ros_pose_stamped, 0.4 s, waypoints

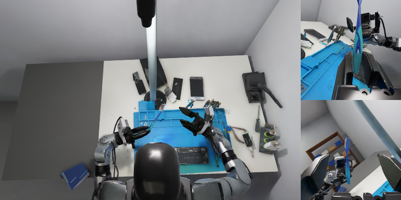R 288 -97 214, 39 82 42, 80 -7 -60, 82. L 243 39 160, 30 -95 4, -87 -25 43, 15. Camera -3 25 1028, 40 0 -92, -1 -100 0
right_pose: {position: {x: 0.2883, y: -0.0968, z: 0.2139}, orientation: {x: -0.529, y: -0.111, z: -0.507, w: 0.672}}
right_gripper: {position: 0.0818}
left_pose: {position: {x: 0.2433, y: 0.0390, z: 0.1598}, orientation: {x: 0.635, y: -0.276, z: 0.472, w: 0.546}}
left_gripper: {position: 0.0154}

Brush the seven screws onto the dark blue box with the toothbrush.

right_pose: {position: {x: 0.2856, y: -0.0325, z: 0.2332}, orientation: {x: -0.450, y: -0.072, z: -0.515, w: 0.726}}
left_pose: {position: {x: 0.2350, y: 0.0687, z: 0.1795}, orientation: {x: 0.611, y: -0.181, z: 0.497, w: 0.589}}
left_gripper: {position: 0.0000}
